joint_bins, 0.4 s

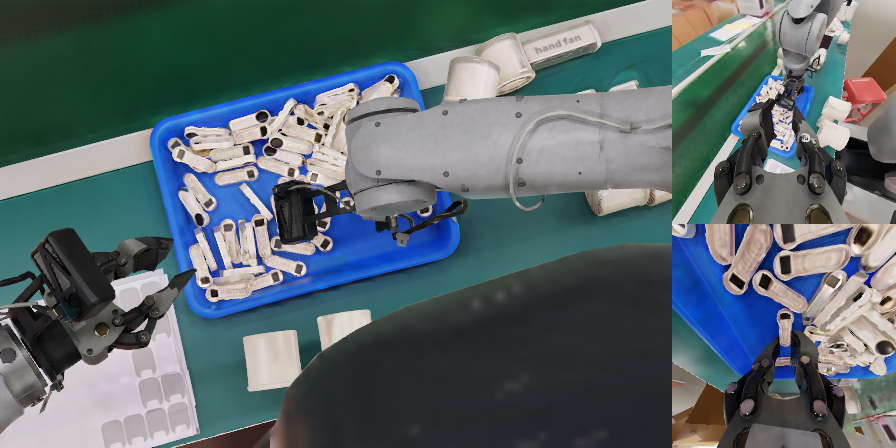R joints -12 -70 -19 -84 -26 -9 65, 363 -59 17, 3 0 -100, 99 -10 3, 14. L joints 75 -3 -45 -121 43 -25 20, 310 162 255, 35 -89 -30, -93 -36 0, 21. Camera 183 42 1022, 16 -4 -99, -26 -96 0

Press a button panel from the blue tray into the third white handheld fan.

138 136 133 109 134 131 138 0 128 128 128 128 128 128 128 45
